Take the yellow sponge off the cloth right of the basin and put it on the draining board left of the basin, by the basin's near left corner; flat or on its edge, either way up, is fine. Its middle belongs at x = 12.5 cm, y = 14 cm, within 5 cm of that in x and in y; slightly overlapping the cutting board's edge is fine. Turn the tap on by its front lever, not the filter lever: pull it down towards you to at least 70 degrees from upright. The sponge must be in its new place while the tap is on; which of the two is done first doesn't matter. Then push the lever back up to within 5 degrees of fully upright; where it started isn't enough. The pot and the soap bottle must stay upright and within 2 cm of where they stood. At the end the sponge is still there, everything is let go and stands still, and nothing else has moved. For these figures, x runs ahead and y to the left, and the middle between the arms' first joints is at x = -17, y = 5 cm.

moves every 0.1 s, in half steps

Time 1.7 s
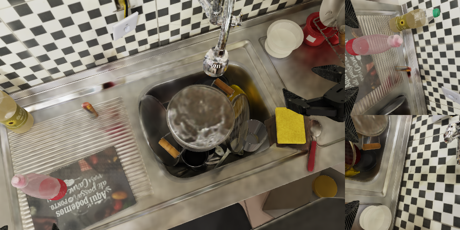C570 R573658335454558567582499558095e604649220 L427660252495559581600501506095e478620131

R493504496501490496500
R483510494502482492500
R479522487501470486500
R470526480502462482500e570470499
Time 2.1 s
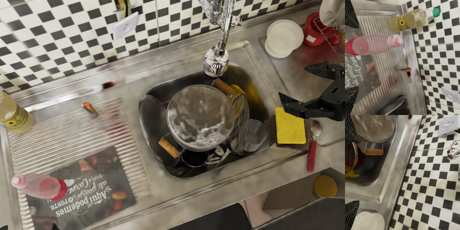C570 R569659334447559561571491570095e610646220 L427660252495559581600501506095e478620131

R474534473501454478500e585458504
R475540469502446474500
R479546466503444472500
R484546463502444474500
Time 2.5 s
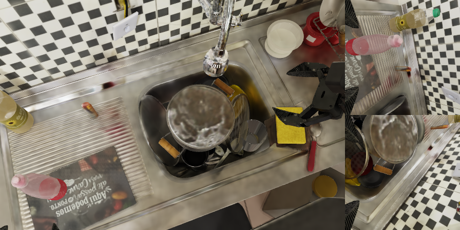C570 R563666328439568540536478591095e625638223 L427660252495559581600501506095e478620131

R492546463502446474500
R498546465503446472500
R506546466503444472500
R514544468505444472500
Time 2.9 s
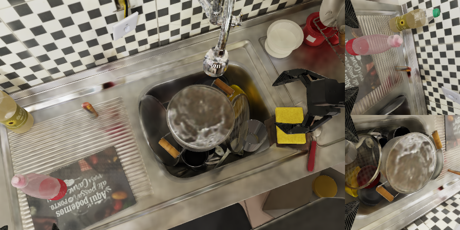C570 R562674321440578518492472596095e636629232 L427660252495559581600501506095e478620131

R523544473505446472500
R527544474503444472500
R533540481505444472500
R538536489506444475500
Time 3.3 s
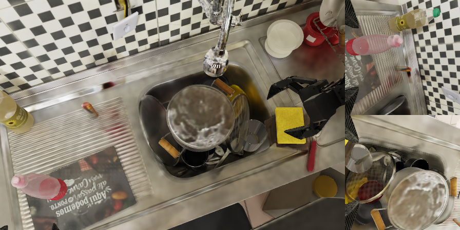C570 R567683315453588498449474582095e643619244 L427660252495559581600501506095e478620131

R543534494504446474500
R548532499505446472500
R550528506507444473500
R552524513507444473500
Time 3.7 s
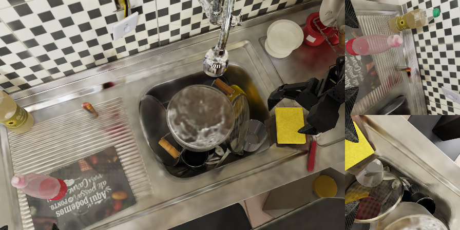C570 R576690313474595485416485552095e644611258 L427660252495559581600501506095e478620131

R554520521509446473500
R553516529508448475500
R544510531505454479500
R533506535506460483500
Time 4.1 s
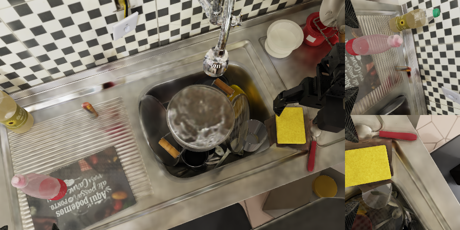C570 R588694317498599484401500517095e639611268 L427660252495559581600501506095e478620131

R522504530505468489500
R517504525504476491500
R506502516503488495500e493490519
R499500506e502486511
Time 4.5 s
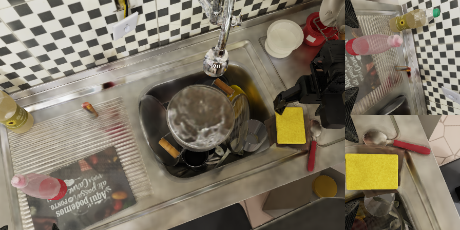C570 R590695321505599486400505503095e636612273 L427660252495559581600501506095e478620131

R503496503
hold
hold
hold
R499514494499500498500
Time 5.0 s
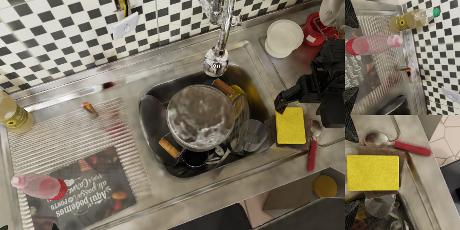C570 R591695321506599486400506503095e636612273 L427660252495559581600501506095e478620131

R499528487499500494500
R498544483500500492500
R497552477498500493500
R497550479e492512500
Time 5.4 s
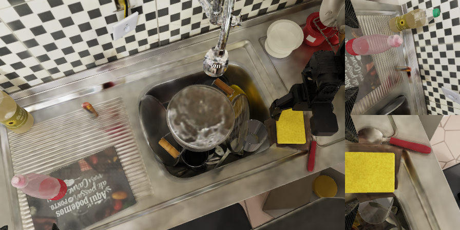C570 R590703318510599486401510503095e634615273 L427660252495559581600501506095e478620131

R501544486e496506501
R507530496
R505526497
R501516496500500500494
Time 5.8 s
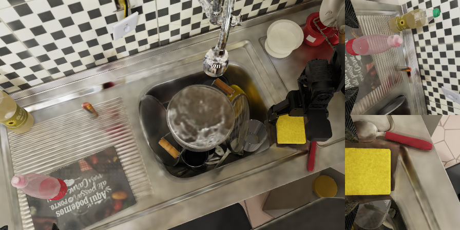C570 R591709317510598486401511503094e634616273 L427660252495559581600501506095e478620131

R501506496500500500494
R500502498500500500488
R502500500500500498488
R502500500500500498488
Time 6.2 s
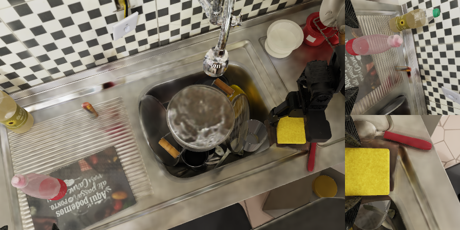C570 R591709317511598486401511503082e634617272 L427660252495559581600501506095e478620131

R500500500500500500488
R500500500500500500488
R500500500500500500488
R499488498500500500488
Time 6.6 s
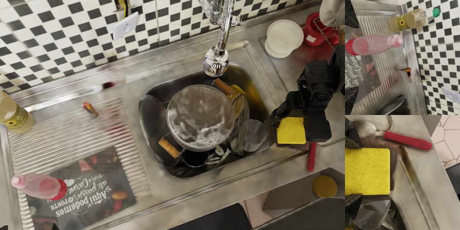C570 R591709317511598486401511503071e634617272 L427660252495559581600501506095e478620131

R497476495500500500488
R498460493500500500488
R498450491500500500494
R499468496500498500494
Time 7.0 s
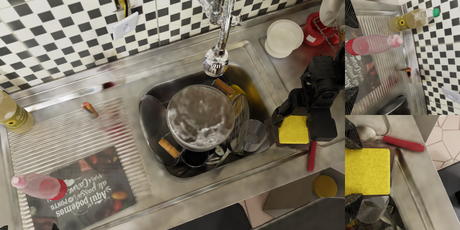C570 R590702315510598486401511503070e636613272 L427660252495559581600501506095e478620131

R502490500500498498494
R500498500500500500504
hold
hold
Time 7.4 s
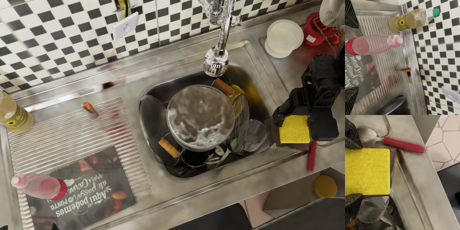C570 R590701315511598486401511503070e637612272 L427660252495559581600501506095e478620131

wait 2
R495480497
R489462495
R475440492
R464426487500502498500
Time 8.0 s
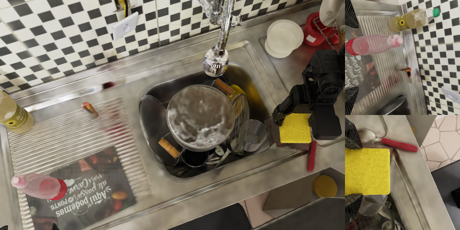C570 R586692313511598485401511504070e638609272 L427660252495559581600501506095e478620131

R439420479502508500500e509464513
R419420470503512503500e504470515
R405442460503514503500
R390464455501520504500
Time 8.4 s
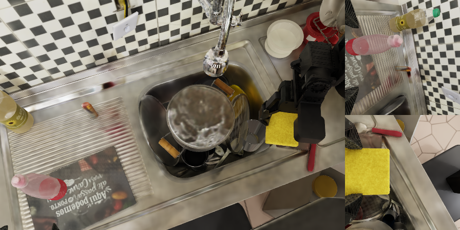C570 R570678306508599485402511517070e637608275 L427660252495559581600501506095e478620131

R377486446500522508500
R373494447502522509500e445554524
R374498443500522508500e433552531
R374496449501522506500
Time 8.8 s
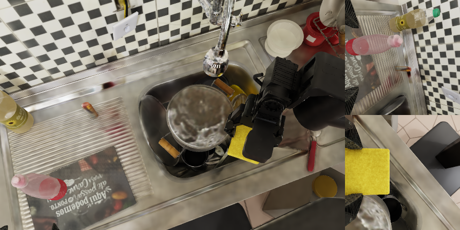C570 R546677296502599485407507536070e625619279 L427660252495559581600501506095e478620131

R373496447501522506500
R370496444500522508500e402522555
R373494447502522507500
R376492451505520505500
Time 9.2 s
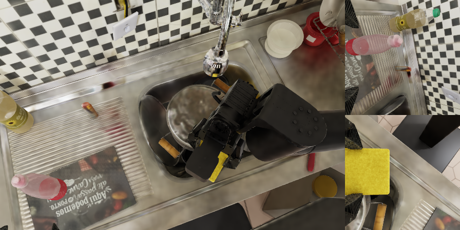C570 R521678285495599485416504554070e605626288 L427660252495559581600501506095e478620131

R375494445501520506500
R376496451503522505500
R375510453503522505500e355492520
R377520456503520505500
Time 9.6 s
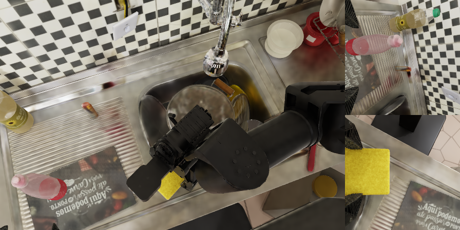C570 R496679275488598487428501569070e579627293 L427660252495559581600501506095e478620131

R396554471501516502500
R412584483501512502500
R449606492498506500500e471542452
R471612501e493536459
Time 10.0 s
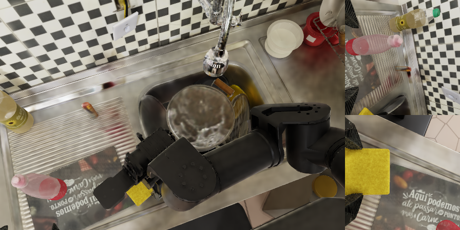C570 R480696274485598489432498573070e566633285 L427660252495559581600501506095e478620131

R487596511
R495582505
R496558501
R500540498
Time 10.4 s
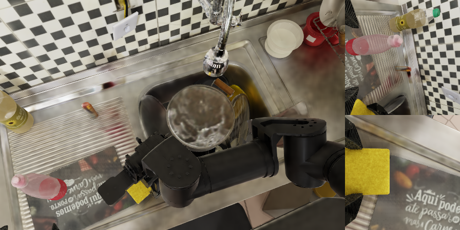C570 R479710275486598489433499574070e566638280 L427660252495559581600501506095e478620131

R499518498
R500506498
hold
hold
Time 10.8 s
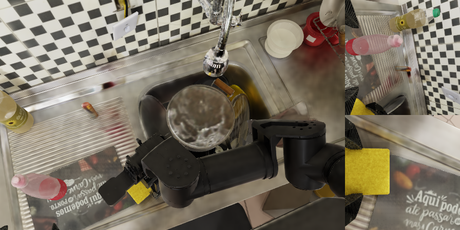C570 R479712275486598489433499574070e566639279 L427660252495559581600501506095e478620131

R500502500500500500525
R500500500500500500525
R500500500500502500520
R500500500500502500509
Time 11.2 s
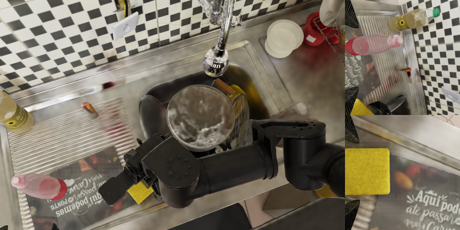C570 R479712275486598489433499574094e566638279 L427660252495559581600501506095e478620131

R502486500
R504472501
R508446502
R512428501
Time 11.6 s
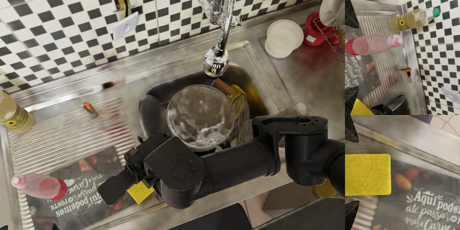C570 R480707274487598488434500575095e566637281 L427660252495559581600501506095e478620131

R516402504
R523388506501500502500
R546390515501512515500
R568400525497522522500
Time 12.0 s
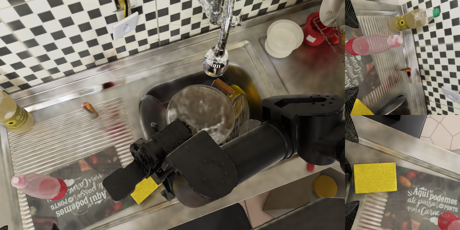C570 R485686274482598488436498577095e570630289 L427660252495559581600501506095e478620131

R599434534491532527500e648504499
R611460543490540535500e690532439
R628476541484542533500
R630480540482542533500
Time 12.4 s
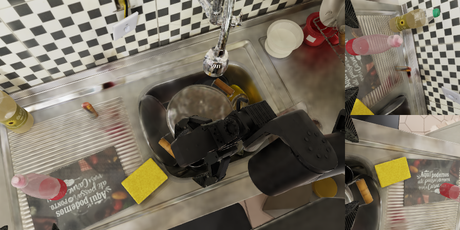C570 R507672285453587490462490592095e607635275 L427660252495559581600501506095e478620131

R629482544484544531500
R633480547485544529500e615506289
R634470559484544531500e569504292
R633464571488546534500e526506309
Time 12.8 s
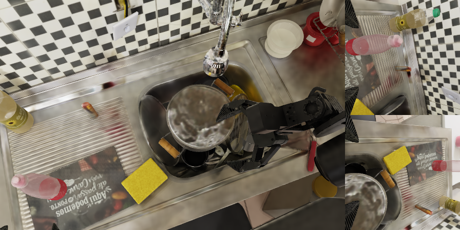C570 R527665295432573497487492599095e625638244 L427660252495559581600501506095e478620131

R616452590494544534488e489514359
R594446597498540533488e463522423
R554432601507530531478
R530424604511524530484
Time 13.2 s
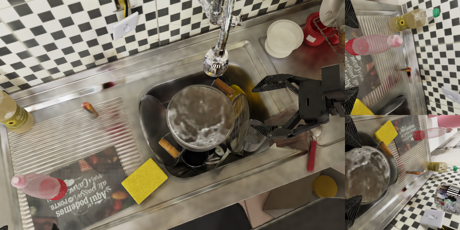C570 R542653314418556515512491599078e620642229 L427660252495559581600501506095e478620131

R511414606518518529476
R504410604521516526483
R498408600521516526475
R497406598521514526483
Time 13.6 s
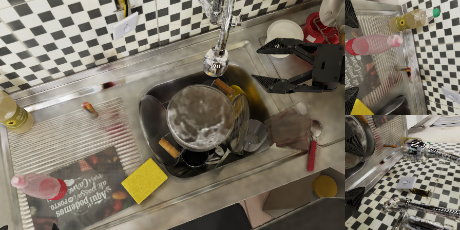C570 R543637332413539529524483595056e613647238 L427660252495559581600501506095e478620131

R498418584518512521479e476506556
R501426572516510518486e486500548
R502446552513506513487
R503460540508506510492
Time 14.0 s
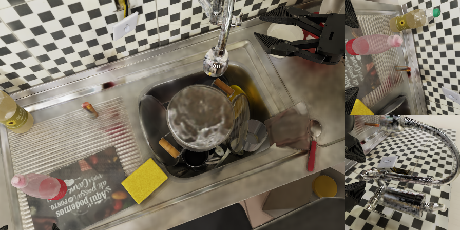C570 R543623348411523540534476591034e608648247 L427660252495559581600501506095e478620131

R501478521503504505495
R500490508
hold
hold
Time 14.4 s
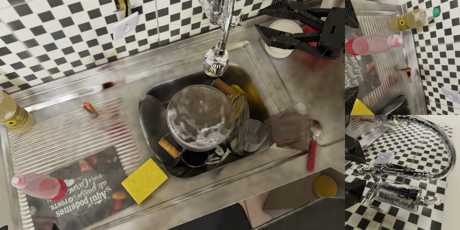C570 R543620349411521541536475590031e607648249 L427660252495559581600501506095e478620131

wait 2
R486504507
R470510515
R461510515
R461508515
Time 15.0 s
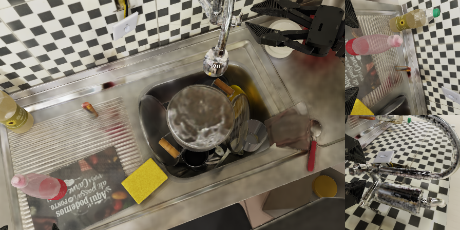C570 R538622352411521541536475590031e606648251 L427660252495559581600501506095e478620131

R468506513502498500485e505496512
R471506509500498500485e508494510
R485506501505498497488
R493502496512496495495
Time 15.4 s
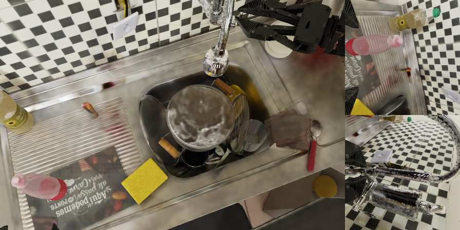C570 R534622354411520541535472589016e607647252 L427660252495559581600501506095e478620131

R498508489523494489500
R500512484533492483500
R501522480543490477500e534492469
R499524479549488475500e536490472
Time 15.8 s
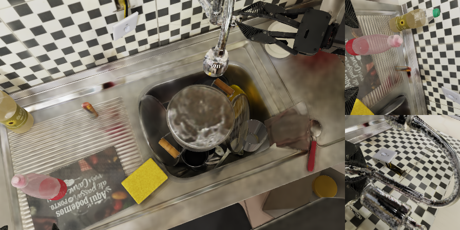C570 R533623351411519541524442578016e611646248 L427660252495559581600501506095e478620131

R499532479550488473500
R500532484550488473500
R499532487547488474500
R500532492547488476500
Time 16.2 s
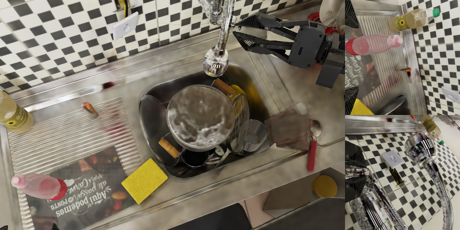C570 R533627348411520541504414551016e616644246 L427660252495559581600501506095e478620131

R501526494533490483500
R502520499519494488500
R500510500510498494500
hold
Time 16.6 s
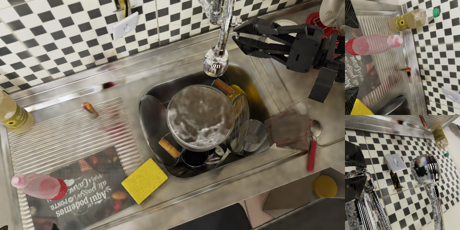C570 R533630348411520541497408539016e618643247 L427660252495559581600501506095e478620131

hold
hold
R500498500489502503500
R500492500477506511500
R500484502460510519500
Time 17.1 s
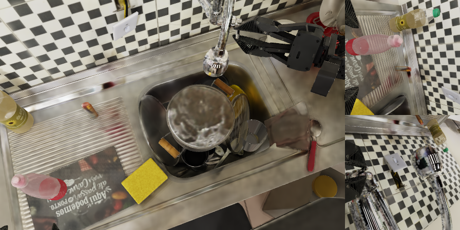C570 R533630349411521541503414551016e617644247 L427660252495559581600501506095e478620131

R499476504447512524500
R498470508444512528500
R499468512442514529500
R498470518441514531500
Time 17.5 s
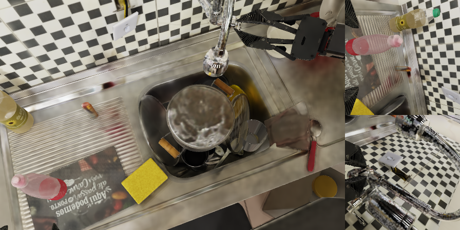C570 R534627351412523541525448582016e612646248 L427660252495559581600501506095e478620131

R497470520445514530500
R499476522448512527500
R499478522453512526500
R499482522462510522500
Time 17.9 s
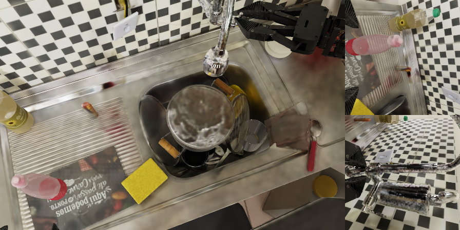C570 R534625355411522540539489591016e605647255 L427660252495559581600501506095e478620131

R498484518469508517500
R501490515478506513500e494494523
R502490511485504511500e501494515
R506498508493504504500
